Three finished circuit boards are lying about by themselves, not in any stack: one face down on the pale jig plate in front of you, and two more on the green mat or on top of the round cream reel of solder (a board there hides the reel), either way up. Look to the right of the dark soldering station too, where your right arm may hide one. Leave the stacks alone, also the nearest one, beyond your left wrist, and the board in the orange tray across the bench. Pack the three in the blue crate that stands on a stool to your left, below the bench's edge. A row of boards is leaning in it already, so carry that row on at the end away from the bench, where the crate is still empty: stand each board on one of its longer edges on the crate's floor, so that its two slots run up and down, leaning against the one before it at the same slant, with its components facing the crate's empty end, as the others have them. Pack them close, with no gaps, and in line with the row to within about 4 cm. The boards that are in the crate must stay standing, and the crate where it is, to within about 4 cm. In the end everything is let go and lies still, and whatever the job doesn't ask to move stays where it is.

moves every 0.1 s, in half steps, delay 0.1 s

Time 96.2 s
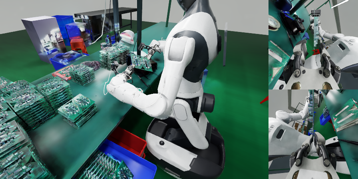C538 R527616500468511406457587524004e624607557 L496612463541496591543413476040e524605351

L505498511
L504498509
L503498505500502500460
L501498502500502500460
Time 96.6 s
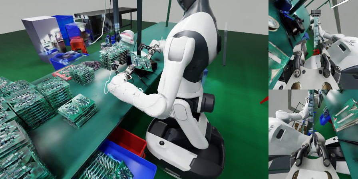C538 R527616500468511406457587524004e624607557 L497612464542496591543413476040e525605351

L498498501501500502473
L498500501500500500493
hold
hold
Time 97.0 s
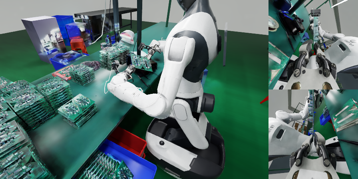C538 R527616500468511406457587524004e624607557 L497612465542496590543413476004e524605352

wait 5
R500502500500500500519
R500502500500500500519
R500502500500500500515
hold
hold
